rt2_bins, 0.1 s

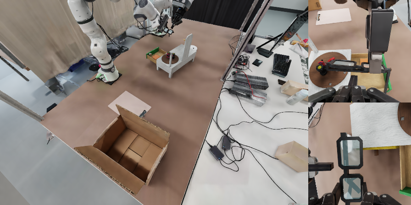R 314 8 325, 23 66 -72, -24 -68 -70, 40. L 365 42 343, -23 -66 -71, -95 32 2, 0. Camera 853 -1111 864, -31 50 -81, 86 51 -2

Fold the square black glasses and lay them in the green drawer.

0 128 128 128 128 128 128 255 118 134 125 128 128 128 254
